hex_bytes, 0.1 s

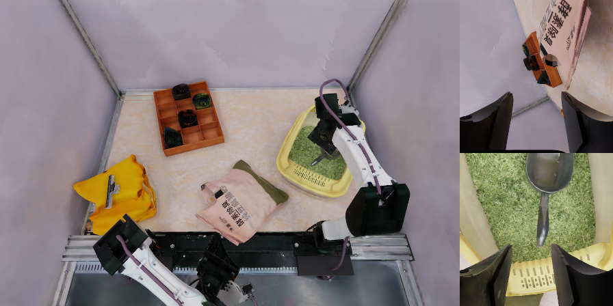R 308 789 488, 35 84 41, 72 4 -69, 44. L -64 774 140, 38 43 82, -30 90 -33, 53. Camera 970, -3 87 50, 100 3 0

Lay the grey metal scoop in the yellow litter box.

7F480876686D9097C97FF800800800800800800652
